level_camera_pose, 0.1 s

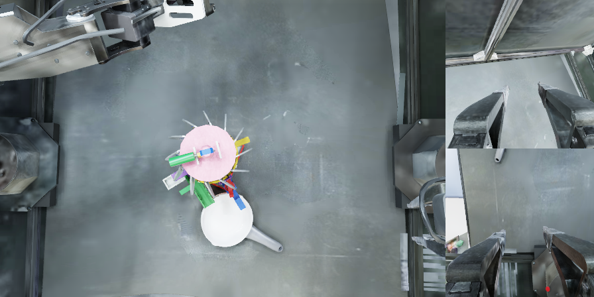R 297 479 -84, -39 90 -18, 3 21 98, 42. L -35 457 276, 50 57 65, 85 -46 -25, 32. Camera 721, 0 100 6, 100 0 0
R574620229461590482503521598042 L491614319550557565585454475032

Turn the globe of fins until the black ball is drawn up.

R574620229461590482503520598042 L494609313540567563585447503031
